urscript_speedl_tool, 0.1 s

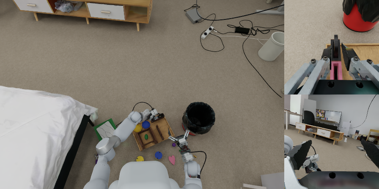R 208 1105 394, -31 -20 93, 94 -18 27, 101. L 139 1390 586, 73 60 32, 39 2 -92, 22. Camera 1562, -1 87 50, 100 1 0

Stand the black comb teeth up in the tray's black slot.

speedl(in_tool([0.000, 0.000, 0.000, 0.00, 0.00, 0.00]), a=5) # right
rq_move(0) # right
speedl(in_tool([0.010, 0.011, 0.006, -0.03, -0.01, 0.03]), a=5) # left
rq_move(199) # left
